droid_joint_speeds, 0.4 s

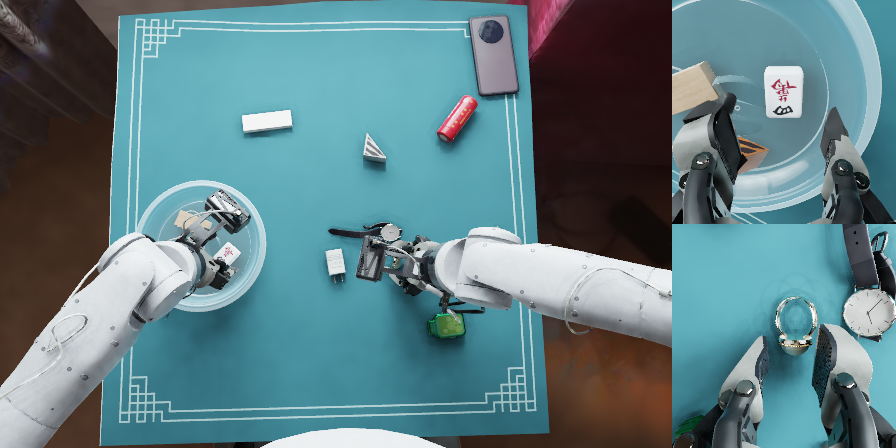R joints -17 -46 -27 -97 -35 -4 27, 309 -104 22, 10 41 -91, 97 -24 0, 34. L joints 75 -49 -51 -101 55 -7 -63, 324 209 44, 18 -18 -97, -69 -73 1, 59. Camera 237 11 992, 15 -1 -99, -2 -100 0

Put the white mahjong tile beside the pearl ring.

[0.08, 0.25, 0.02, -0.42, 0.09, 0.25, 0.17, 0.71, -0.03, -0.09, 0.05, 0.17, 0.07, -0.03, 0.09, 0.52]
